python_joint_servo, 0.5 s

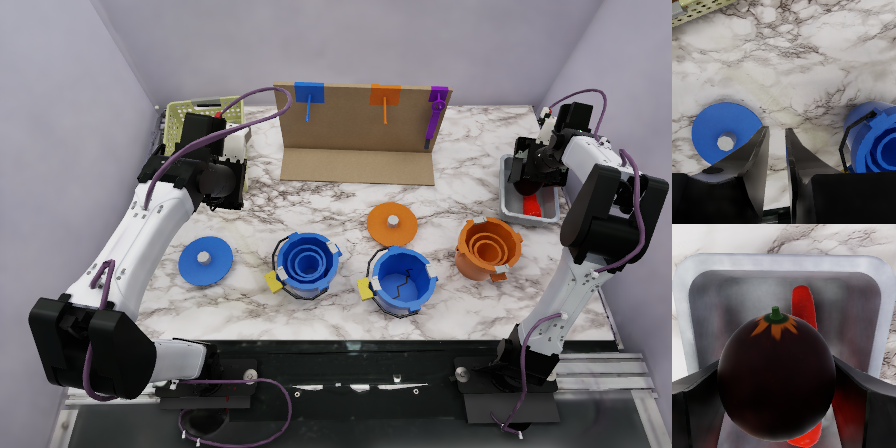R joints -19 120 90 -30 -4 -6, 462 -453 60, 49 -10 -86, -20 -98 0, 74. L joints -11 79 70 -47 0 0, 323 245 193, 56 -10 -82, -19 -98 -1, 15. Camera -109 44 852, 49 -1 -87, -1 -100 0
right.servo_j([-0.332, 2.092, 1.568, -0.519, -0.065, -0.111])
right.gripper.move(0.074)
left.servo_j([-0.196, 1.376, 1.228, -0.816, 0.007, -0.001])
left.gripper.move(0.015)

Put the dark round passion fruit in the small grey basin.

right.servo_j([-0.334, 2.092, 1.577, -0.521, -0.068, -0.112])
right.gripper.move(0.033)
left.gripper.move(0.014)
